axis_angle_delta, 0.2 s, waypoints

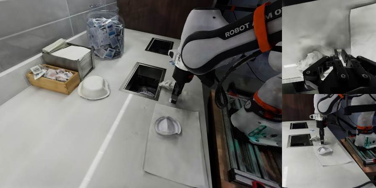R 337 47 15, -3 1 -100, 12 99 0, 18. Camera 379 516 416, 17 -73 -66, -94 -32 10

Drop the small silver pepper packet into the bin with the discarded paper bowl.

position: 1.1 0.5 -0.3; rotation: 0.65 -0.53 -0.55 0.1; gripper: 1.9
